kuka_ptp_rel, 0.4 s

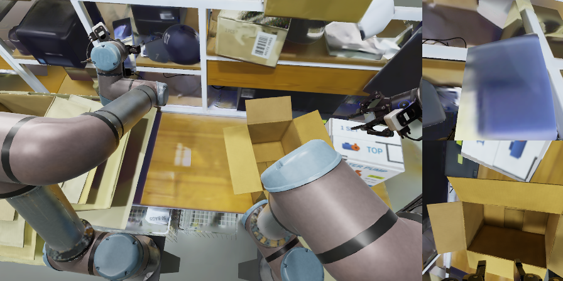R joints 35 -93 94 -72 -65 -164, 421 -419 488, 17 49 -85, -93 -19 -30, 33. L joints 86 -71 105 -178 -74 -6, 739 412 445, 80 23 -56, -23 97 7, 83. Camera -17 3 1090, 49 3 -87, 8 -100 1

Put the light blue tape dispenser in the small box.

R: GRIP(32.5)
L: PTP_REL {A1 1.77, A2 2.48, A3 -15.62, A4 30.30, A5 -3.65, A6 -2.82}
L: GRIP(87.6)
